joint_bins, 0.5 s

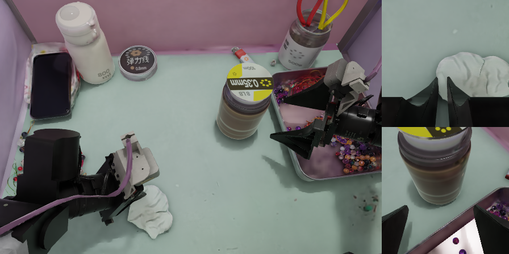R joints -26 97 46 -31 -76 -82, 309 -190 78, 45 86 -24, 89 -46 -1, 87. L joints -10 59 15 -10 40 41, 188 88 19, 33 -71 -62, -91 -42 1, 10. Camera 46 13 562, 45 -4 -89, -4 -100 3

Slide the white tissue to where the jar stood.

128 128 128 128 128 128 255 128 167 165 132 126 125 0
